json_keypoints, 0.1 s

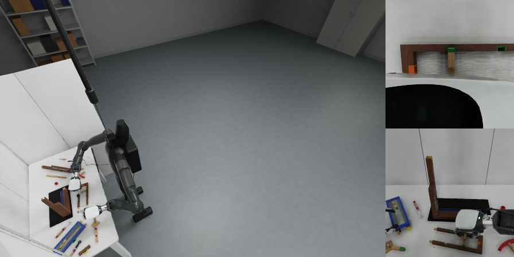R 421 -18 32, -18 4 -98, 21 98 0, 35, tips -60 124 174, -54 182 167, -41 122 106, -58 127 97, -85 124 93. L 405 267 171, 66 -60 -44, 69 26 68, 43, tips -5 120 187, -5 184 181, 5 124 115, 24 130 113, 45 130 116. Camera -29 1224 1692, -37 -59 -72, -84 53 0
{"right": {"points": [443.0, -22.6, 149.4, 415.6, -45.2, 31.5, 427.0, 9.0, 31.5], "thumb": [-60.3, 123.8, 174.1], "index": [-54.5, 182.5, 166.7], "middle": [-40.7, 121.9, 105.7], "ring": [-58.5, 127.2, 97.2], "little": [-85.2, 123.8, 92.6]}, "left": {"points": [325.5, 339.8, 223.7, 426.7, 275.4, 192.2, 383.4, 259.1, 149.4], "thumb": [-4.9, 120.2, 187.4], "index": [-5.5, 183.7, 181.3], "middle": [4.7, 123.7, 114.6], "ring": [23.5, 129.6, 112.7], "little": [44.6, 130.3, 116.5]}}

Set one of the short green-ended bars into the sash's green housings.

{"right": {"points": [440.4, -20.3, 139.3, 412.3, -41.2, 21.6, 423.1, 10.4, 21.6], "thumb": [-60.4, 123.6, 174.2], "index": [-54.5, 182.6, 166.7]}, "left": {"points": [325.4, 339.8, 223.8, 429.1, 276.2, 194.7, 381.0, 258.1, 147.1], "thumb": [-4.9, 120.5, 187.4], "index": [-5.5, 183.1, 181.2]}}
